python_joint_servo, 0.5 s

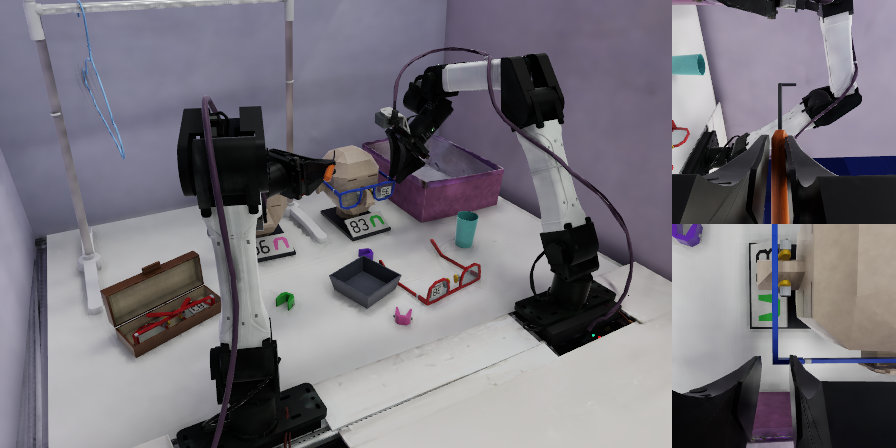R joints 2 124 110 -71 -45 -92, 436 -199 139, 4 71 -70, 99 5 10, 19. L joints -18 94 41 57 51 -93, 321 42 247, 35 -94 4, 0 5 100, 12. Camera -466 417 610, 78 -39 -49, -45 -89 1
right.servo_j([0.032, 2.161, 1.919, -1.242, -0.787, -1.597])
right.gripper.move(0.019)
left.servo_j([-0.308, 1.644, 0.716, 0.988, 0.898, -1.621])
left.gripper.move(0.012)

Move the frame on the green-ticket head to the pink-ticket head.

right.servo_j([0.084, 2.127, 1.830, -1.114, -0.761, -1.517])
left.gripper.move(0.000)
